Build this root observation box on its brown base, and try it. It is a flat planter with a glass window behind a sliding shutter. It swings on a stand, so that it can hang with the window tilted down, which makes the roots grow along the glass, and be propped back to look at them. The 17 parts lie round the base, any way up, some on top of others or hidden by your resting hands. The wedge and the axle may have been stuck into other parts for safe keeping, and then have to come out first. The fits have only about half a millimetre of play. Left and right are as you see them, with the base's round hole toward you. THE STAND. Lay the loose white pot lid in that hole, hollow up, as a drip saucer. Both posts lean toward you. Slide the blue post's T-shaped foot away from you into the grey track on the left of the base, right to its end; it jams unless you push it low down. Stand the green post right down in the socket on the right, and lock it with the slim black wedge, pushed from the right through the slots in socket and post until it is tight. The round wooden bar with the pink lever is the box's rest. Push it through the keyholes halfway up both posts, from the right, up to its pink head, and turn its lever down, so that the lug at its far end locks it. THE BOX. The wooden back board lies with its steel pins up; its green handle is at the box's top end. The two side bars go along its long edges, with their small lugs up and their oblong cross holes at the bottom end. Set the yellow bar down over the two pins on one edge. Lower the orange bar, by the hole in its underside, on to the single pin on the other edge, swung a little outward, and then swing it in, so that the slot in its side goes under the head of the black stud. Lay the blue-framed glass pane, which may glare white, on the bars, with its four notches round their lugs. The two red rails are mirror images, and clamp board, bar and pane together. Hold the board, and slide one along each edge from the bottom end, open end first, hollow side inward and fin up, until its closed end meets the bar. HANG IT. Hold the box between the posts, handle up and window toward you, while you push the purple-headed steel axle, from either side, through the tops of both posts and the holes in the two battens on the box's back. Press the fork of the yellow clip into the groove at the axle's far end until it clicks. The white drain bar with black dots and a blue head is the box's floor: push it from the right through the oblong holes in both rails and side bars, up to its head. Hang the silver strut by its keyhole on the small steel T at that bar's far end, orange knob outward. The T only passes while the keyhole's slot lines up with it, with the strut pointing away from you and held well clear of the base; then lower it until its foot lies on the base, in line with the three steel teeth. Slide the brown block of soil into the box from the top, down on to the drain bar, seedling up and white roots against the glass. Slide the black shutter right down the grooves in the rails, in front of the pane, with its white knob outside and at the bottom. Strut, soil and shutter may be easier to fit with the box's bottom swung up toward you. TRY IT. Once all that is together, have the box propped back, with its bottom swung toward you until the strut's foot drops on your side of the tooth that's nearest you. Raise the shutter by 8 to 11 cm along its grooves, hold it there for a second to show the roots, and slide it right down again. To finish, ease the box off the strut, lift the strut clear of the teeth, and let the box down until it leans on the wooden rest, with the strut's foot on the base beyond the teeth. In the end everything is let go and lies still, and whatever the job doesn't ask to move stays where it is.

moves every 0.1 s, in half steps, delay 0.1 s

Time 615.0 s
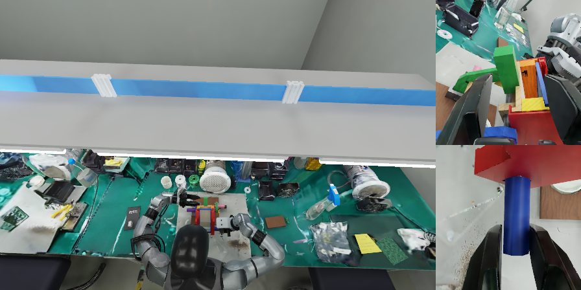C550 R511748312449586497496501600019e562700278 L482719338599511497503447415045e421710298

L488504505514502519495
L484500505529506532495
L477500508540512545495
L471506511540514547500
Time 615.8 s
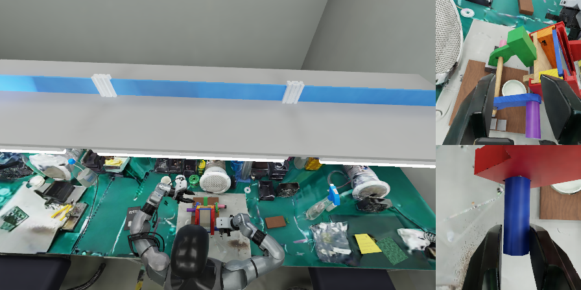C550 R510748312448586497496501600019e562700278 L473719342586551497507481402039e420699300

L419526519525516558500
L411528516521516558500
L402532509519518559500
L398534505517520561500
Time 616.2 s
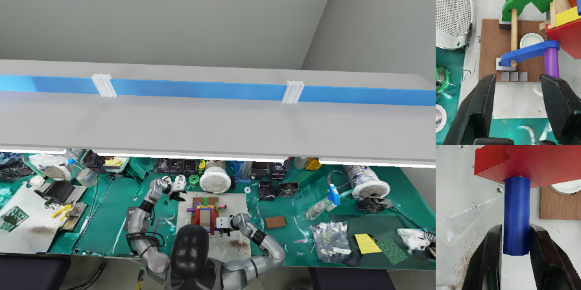C550 R510748312448586497496501600019e562700278 L460722344564576498500498400039e420693300

L396536499515522561500e487470485
L393536495515524561500e484470481
L392542485513524559500
L394550481511526559500
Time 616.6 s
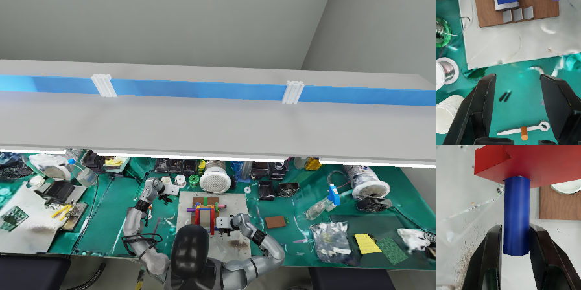C550 R510748312448586497496501600019e562700278 L442727344534594501486506401039e418689297

L400548481511530557500
L402554478511532557500
L406558480513532557500
L410560484513532557500
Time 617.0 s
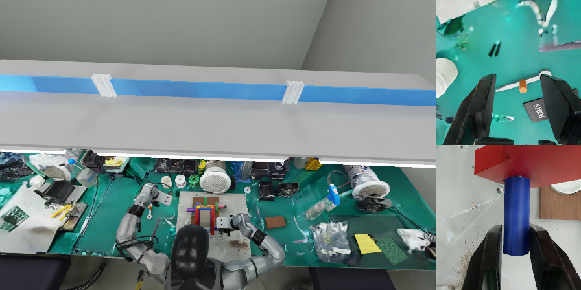C550 R510748312448586497496501600019e562700278 L426734341506600504470506405039e414688292

L423566493515532557500
L428570498517532557500
L439576515521532554500
L446580529523530554500
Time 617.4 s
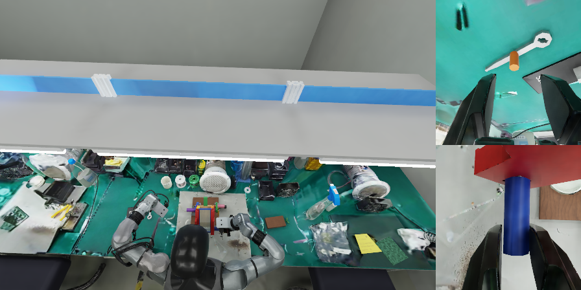C550 R510748312448586497496501600019e562700278 L412747339472595517448500414039e410691288

L464552525517520537500
L477518514510508519500
L486500505505500508500
L490502499
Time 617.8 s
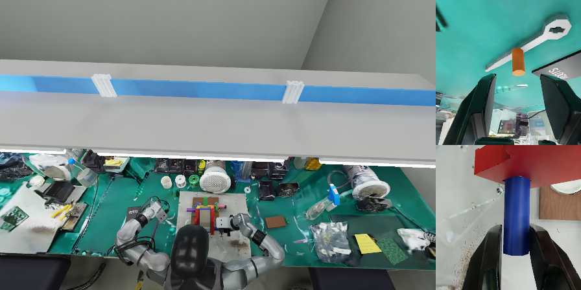C550 R510748312448586497496501600019e562700278 L407756342459586529439497421039e411695289

L492502499
L494502499e502492504
L492502499e502492504
L492502497
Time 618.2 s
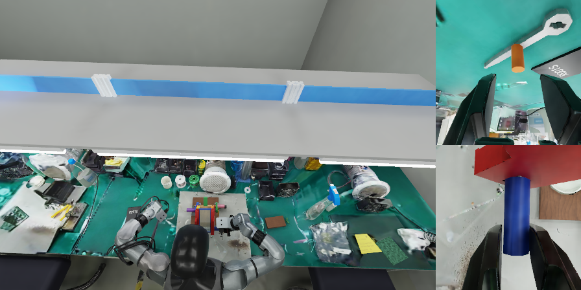C550 R510748312448586497496501600019e562700278 L406755342457585530440497420039e411694290

L493508493
L496504498
L494502499
L494502499
